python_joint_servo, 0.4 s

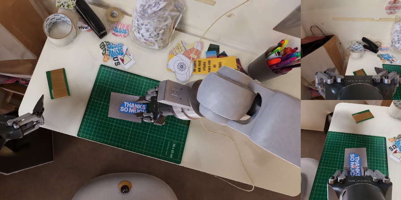R joints -6 44 -58 102 37 -41 -31, 413 -32 41, 8 49 -87, 99 -16 0, 31. L joints 94 -35 -23 -137 -64 31 -42, 431 231 157, 82 -9 -56, -13 -99 -3, 102. Camera 303 2 700, 20 -11 -97, -2 -99 11
right.servo_j([-0.104, 0.776, -1.013, 1.780, 0.652, -0.719, -0.541])
right.gripper.move(0.031)
left.servo_j([1.638, -0.612, -0.403, -2.396, -1.115, 0.535, -0.739])
left.gripper.move(0.102)

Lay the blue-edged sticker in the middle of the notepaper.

right.servo_j([-0.053, 0.803, -1.084, 1.768, 0.731, -0.705, -0.474])
right.gripper.move(0.020)
